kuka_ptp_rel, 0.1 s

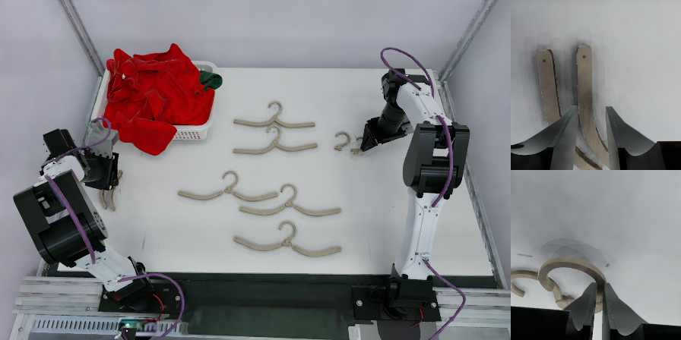R joints -2 132 112 -70 0 72, 435 -285 31, -3 1 -100, -96 -28 2, 8. L joints 32 93 51 -23 25 40, 312 442 35, 55 -15 -82, -25 -97 1, 25. Camera -156 15 947, 48 2 -87, 3 -100 -1

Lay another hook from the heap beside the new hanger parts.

R: PTP_REL {A1 1.68, A2 -1.32, A3 -2.16, A4 0.97, A5 -0.08, A6 0.44}
R: GRIP(0.0)
L: PTP_REL {A1 0.00, A2 -0.01, A3 -0.06, A4 0.03, A5 0.00, A6 0.01}
L: GRIP(24.2)
